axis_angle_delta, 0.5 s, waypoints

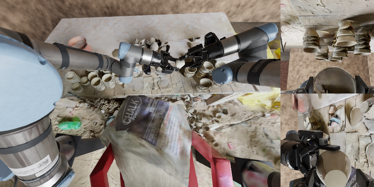R 518 -126 185, -11 88 -47, 6 -46 -88, 71. L 518 -103 169, 12 -92 -37, 99 13 -1, 69. Camera 138 39 584, 40 10 -91, 11 -99 -6

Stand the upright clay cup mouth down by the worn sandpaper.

right position: 0.1 0.4 -0.2; rotation: 0.06 -0.98 -0.21 0.2; gripper: 3.2
left position: 0.0 0.0 0.1; rotation: -0.04 -0.44 -0.90 0.4; gripper: 2.9
